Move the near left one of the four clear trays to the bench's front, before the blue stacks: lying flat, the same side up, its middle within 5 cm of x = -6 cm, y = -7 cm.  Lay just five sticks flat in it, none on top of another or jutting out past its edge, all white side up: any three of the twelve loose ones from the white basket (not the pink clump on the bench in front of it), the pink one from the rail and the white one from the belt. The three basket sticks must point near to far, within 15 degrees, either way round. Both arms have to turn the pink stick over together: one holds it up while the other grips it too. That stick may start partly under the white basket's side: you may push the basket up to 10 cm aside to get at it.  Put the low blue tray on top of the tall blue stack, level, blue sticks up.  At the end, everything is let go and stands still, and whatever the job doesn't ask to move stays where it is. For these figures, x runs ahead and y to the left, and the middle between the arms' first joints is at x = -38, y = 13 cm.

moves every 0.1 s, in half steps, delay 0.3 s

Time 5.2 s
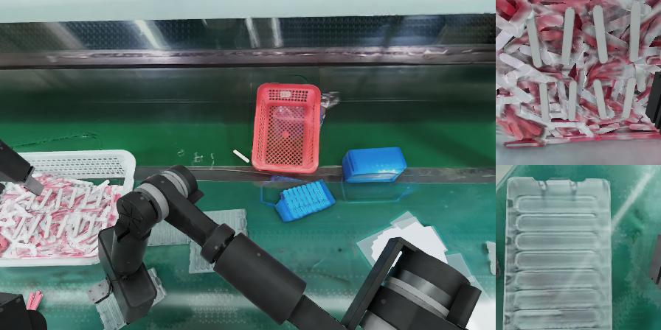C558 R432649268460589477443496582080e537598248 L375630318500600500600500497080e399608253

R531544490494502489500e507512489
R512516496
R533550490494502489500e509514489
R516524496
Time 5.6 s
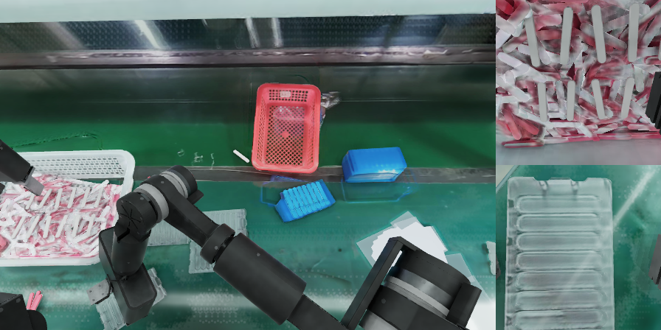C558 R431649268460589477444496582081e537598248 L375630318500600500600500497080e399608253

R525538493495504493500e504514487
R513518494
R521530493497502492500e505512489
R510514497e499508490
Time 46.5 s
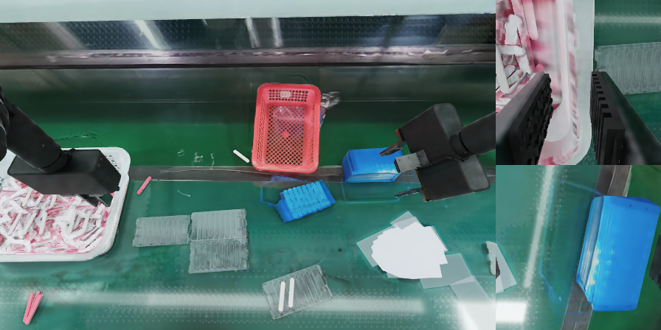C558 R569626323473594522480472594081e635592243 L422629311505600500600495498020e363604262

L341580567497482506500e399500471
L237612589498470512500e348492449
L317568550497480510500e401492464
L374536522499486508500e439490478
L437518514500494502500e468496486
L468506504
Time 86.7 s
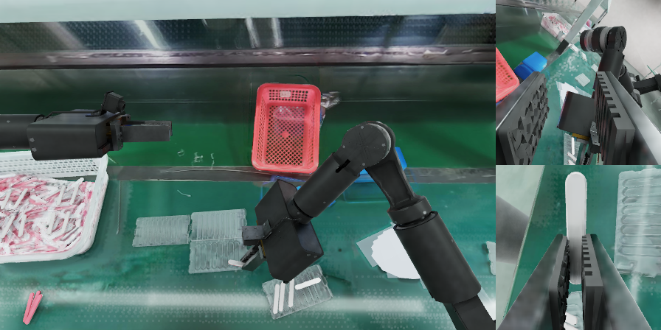C558 R498634278450580467482527595006e585612243 L468581317598514511517438423024e337601254

R589524486532484466495e557482503
R567512489523488475495e542486501
R540506495514492486495e526490501
R514502498505498495495e510496501
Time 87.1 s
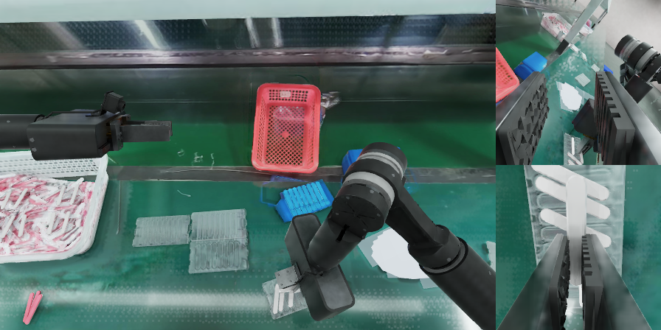C558 R521646272490599491473506596006e598609245 L468581317598514511517438423024e337601254

R504500499
hold
hold
hold
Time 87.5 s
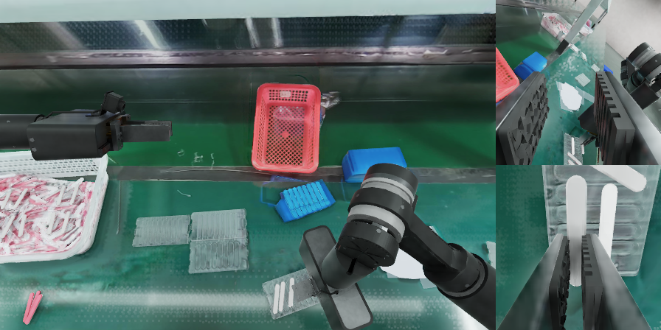C558 R528647271499600500469500595006e604607245 L468581317598514511517438423024e337601254

R501512496e503504494
R503534492e510510481
R505540489e511510478
R503522490e506506487
R501506496
hold
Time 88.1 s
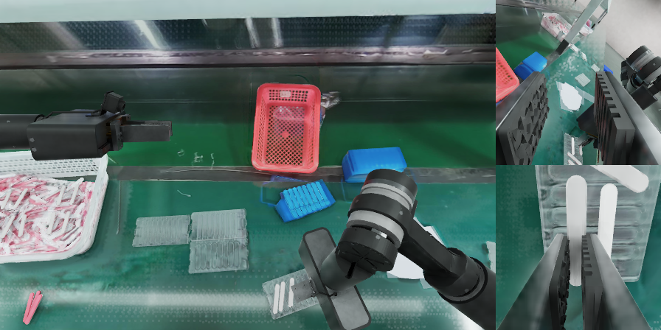C558 R528650271499600501470499595006e604607244 L468581317598514511517438423024e337601254

hold
hold
R498488500500500500540
R496476502500500500540
R495472505500500500540
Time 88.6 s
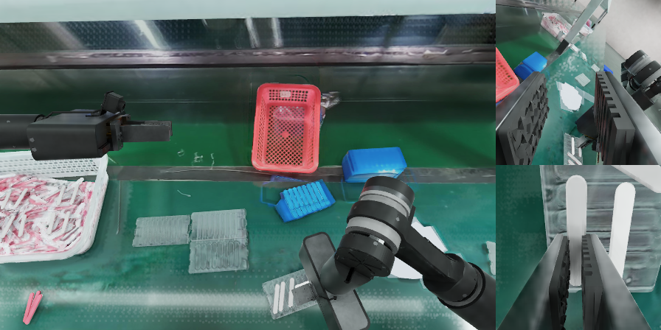C558 R529652270499600501470499595006e605608242 L468581317598514511517438423024e337601254

R497478504500500500540e506480528
R496488502500500500525e509482521
R501496504502498500507
hold
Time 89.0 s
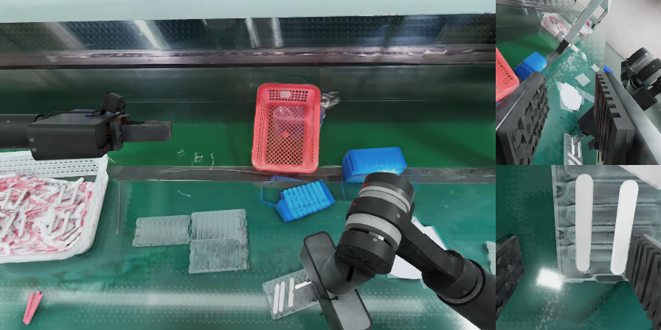C558 R529649270500600499470501595064e604607244 L468581317598514511517438423024e337601254

hold
hold
hold
R497498506e496500501
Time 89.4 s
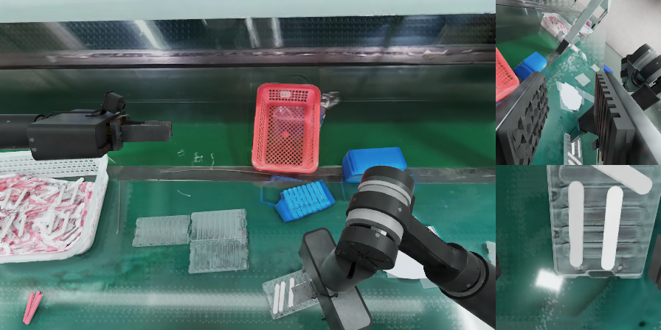C558 R528648270500600500469500595080e605605247 L468581317598514511517438423024e337601254

R492496529498500502500e486502504
R485494558499500506500e476506505
R481490583497502510500e465508507
R480488597496502513500e455508510
R484486607496502517500e447506513
R488488608492502519500e443506513
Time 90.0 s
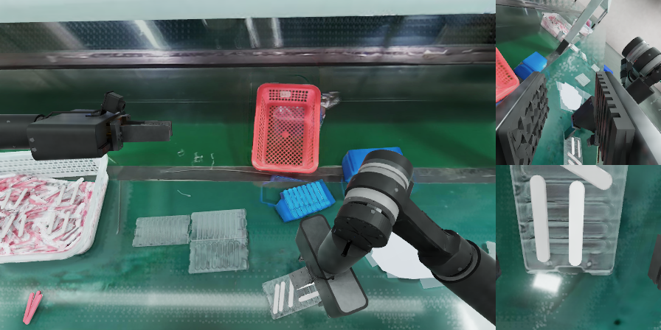C558 R527647278497600499468500595080e601606247 L468581317598514511517438423024e337601254

R493492602491502521500e439504514
R494494592491500523500e439502512
R498500577489498526500e441500512
R498504563489498526500e447498511
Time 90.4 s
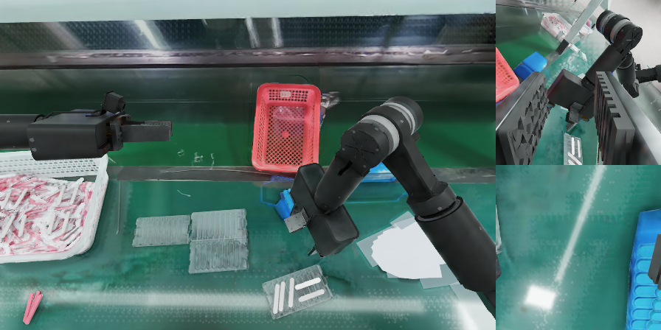C558 R524644301485599495467500594080e591607250 L468581317598514511517438423024e337601254

R496508547491500525500e455498508
R494508533493498523500e463498507
R497508521494498517500e472498506
R498506512495500511500e482498504
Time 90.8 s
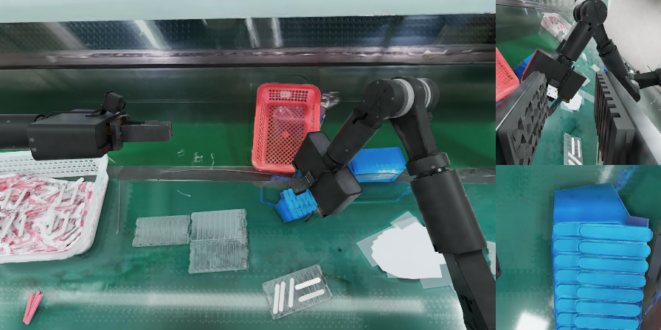C558 R524644317468594488465500594080e580607252 L468581317598514511517438423024e337601254

R499502504e492500501
hold
hold
hold
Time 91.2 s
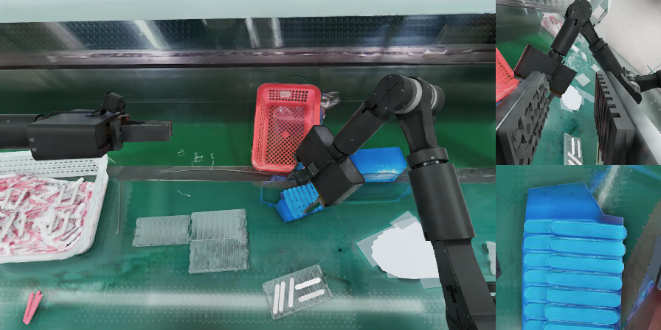C558 R524646321459590485464499593080e575606253 L468581317598514511517438423024e337601254

hold
R504516499e503506494
R512546496500504498500e508514483
R513552492e509516479
R509528493e506510487
R502506498
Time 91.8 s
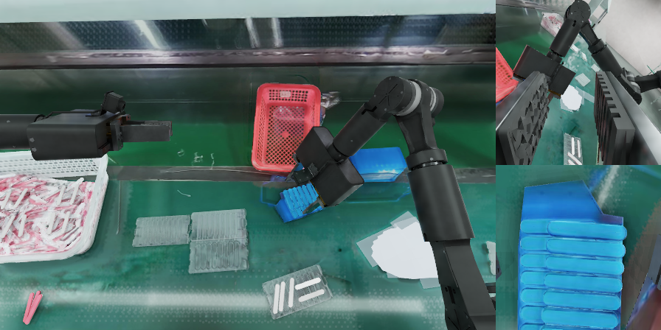C558 R524648321458590485464499593080e575607253 L468581317598514511517438423024e337601254

hold
hold
hold
R502500500500500500460
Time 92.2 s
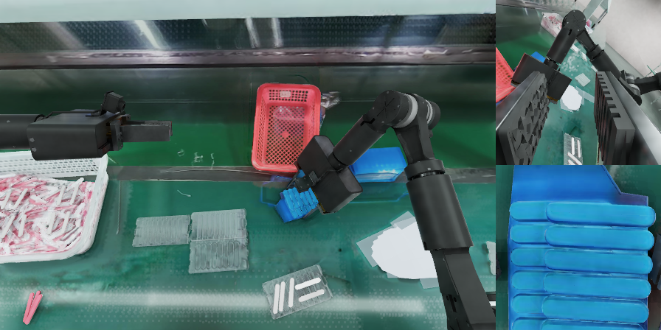C558 R525653320459590485465500594080e576608251 L468581317598514511517438423024e337601254

R500500500500500500460
R500500500500500500460
R500500500500500500460
R500500500500500500460
R498488500
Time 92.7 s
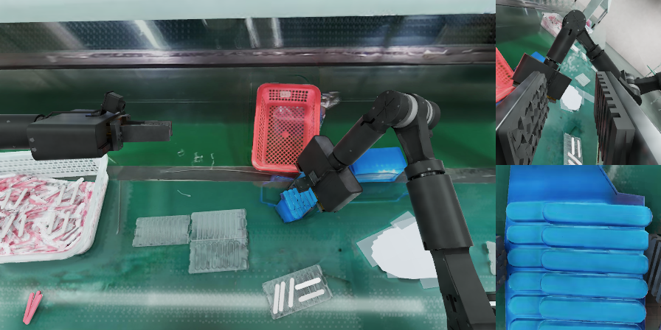C558 R525653320459590485465500594070e576608251 L468581317598514511517438423024e337601254

R496478502
R495472505
R495478505
R496490502
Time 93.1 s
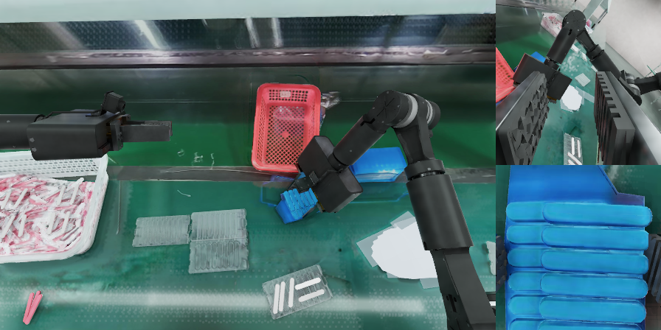C558 R525653320459590484465501594070e576608251 L468581317598514511517438423024e337601254

hold
hold
hold
R519460508497508504490e513494508
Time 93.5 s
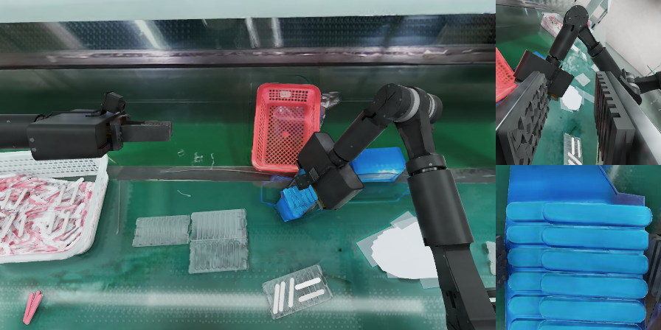C558 R525650320459590484466501594070e576607252 L468581317598514511517438423024e337601254

R555386517492522513490e534480528
R567370520492522515490e541474533
R540432515499510506490e523484519
R513486506
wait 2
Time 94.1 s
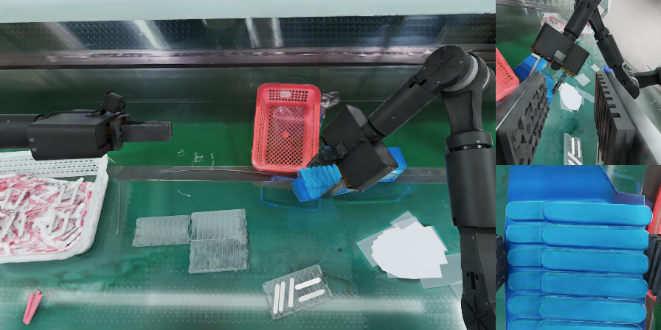C558 R533630323450585485476503597070e580604256 L468581317598514511517438423024e337601254

hold
R564514544503514496490e523490509
R694536614508536487490e570470527
R729534616508540485490e582464530
R630512556503522492490e548478516
R530500510
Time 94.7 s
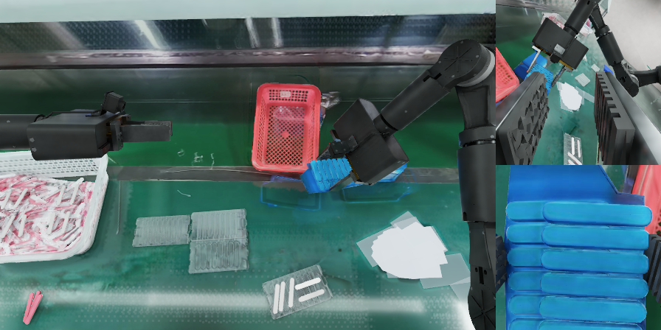C558 R544633330452587491484501599070e583603258 L468581317598514511517438423024e337601254

hold
hold
hold
R498508498e500502498
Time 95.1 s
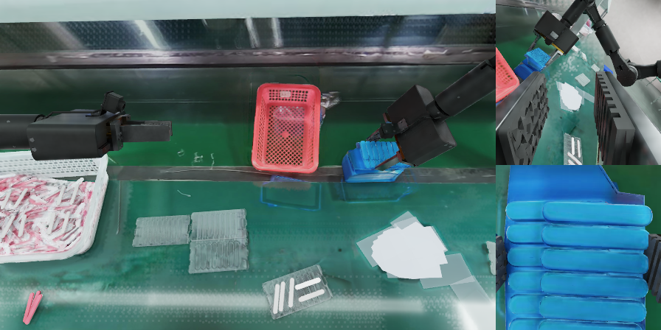C558 R568636341456590500499499600070e593599261 L468581317598514511517438423024e337601254

R496524497e497508492
R495528495e497508492
R497516494e498504496
R500504498
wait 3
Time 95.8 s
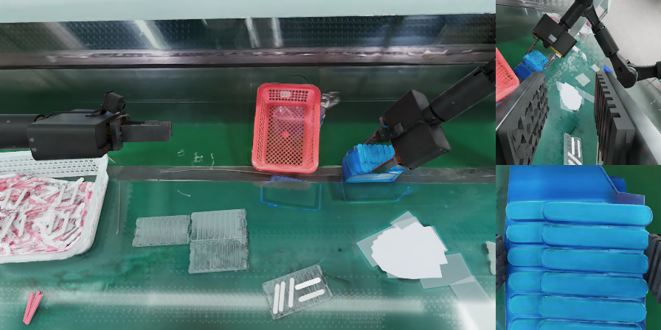C558 R567638341456590500498499600070e593600260 L468581317598514511517438423024e337601254

R500502500498498500514
R500500500498498500511
R500500500500500500508
hold
hold
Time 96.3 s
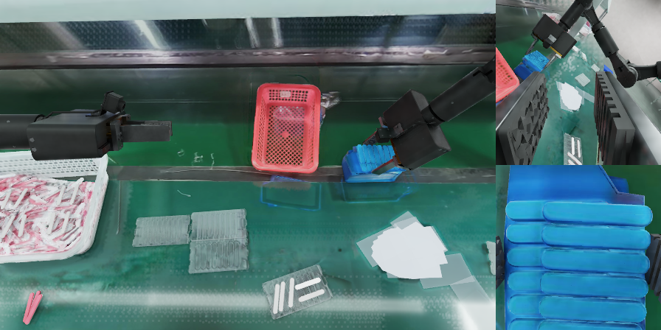C558 R567639341456590499498500600078e592600260 L468581317598514511517438423024e337601254

hold
R504488501
R506478503
R509472505
R509470505
R511472505
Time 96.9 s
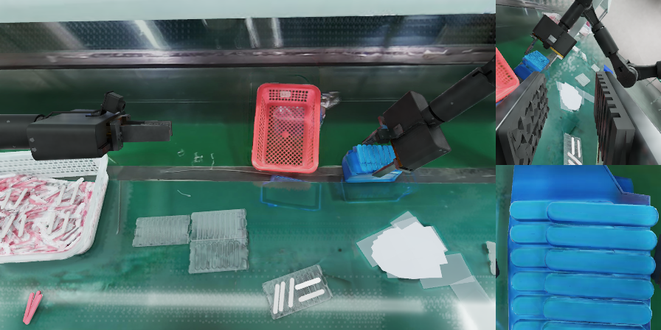C558 R567639340456590498497501600082e593599260 L468581317598514511517438423024e337601254

R506484503
R502496502
hold
hold
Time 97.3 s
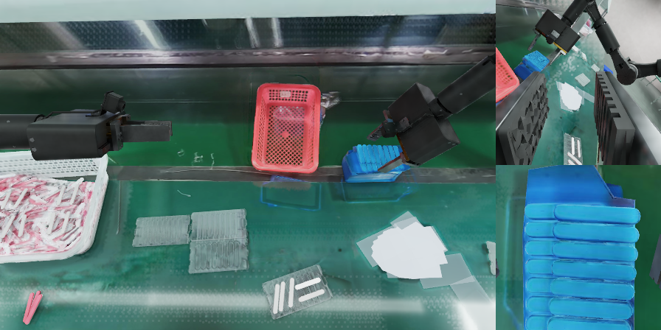C558 R568634341456590498497501600082e594598262 L468581317598514511517438423024e337601254

R509480489500494502500e514496500
R529438458499482510500e542488501
R550410437498472512500e564480500
R550426447499478508500e556480499
R527468478500492502500e528490498
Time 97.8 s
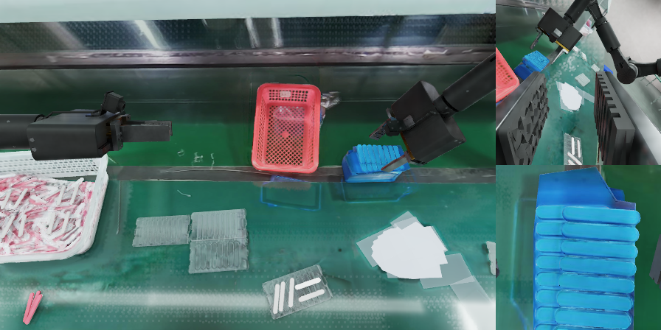C558 R569630338454589495493501600082e596597262 L468581317598514511517438423024e337601254

R510496499
hold
hold
hold
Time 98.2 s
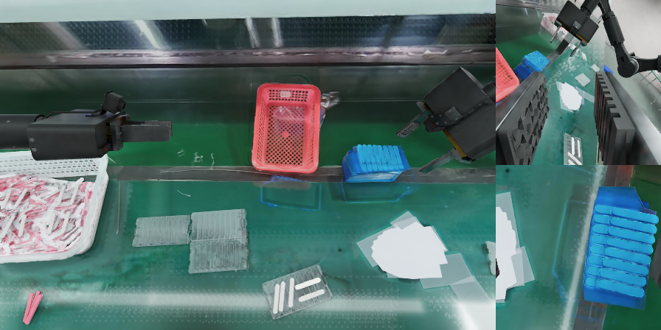C558 R577618330450586489481501598082e605594262 L468581317598514511517438423024e337601254

hold
hold
hold
hold
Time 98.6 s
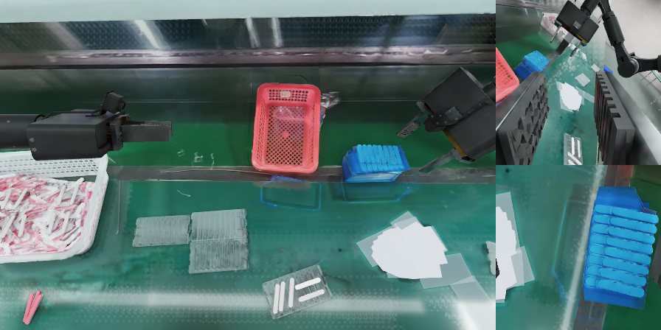C558 R577618330450586489481501598082e605594262 L468581317598514511517438423024e337601254

hold
hold
hold
hold
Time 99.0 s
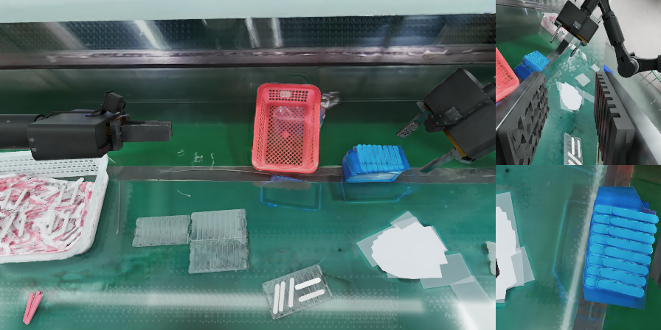C558 R577618330450586489481501598082e605594262 L468581317598514511517438423024e337601254

hold
hold
hold
hold
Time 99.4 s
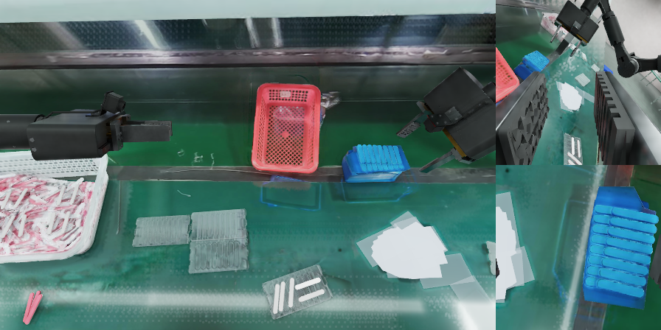C558 R577618330450586489481501598082e605594262 L468581317598514511517438423024e337601254

done
